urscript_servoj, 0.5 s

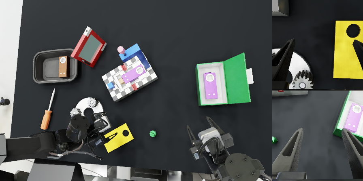R joints 15 46 -21 -14 6 -12, 261 -258 176, 74 35 -58, 43 -90 0, 55. L joints -56 93 -43 -8 17 19, 244 62 64, 29 -41 -87, -87 -50 -5, 84. Camera 299 -196 730, 11 22 -97, 2 -97 -22
servoj([0.2582, 0.7974, -0.3690, -0.2392, 0.0961, -0.2129]) # right
rq_move(105) # right
servoj([-0.9706, 1.6173, -0.7460, -0.1457, 0.2949, 0.3379]) # left
rq_move(27) # left

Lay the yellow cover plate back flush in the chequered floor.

rq_move(102) # right
servoj([-1.0930, 1.6077, -0.3439, -0.5869, 0.3162, 0.2418]) # left
rq_move(26) # left
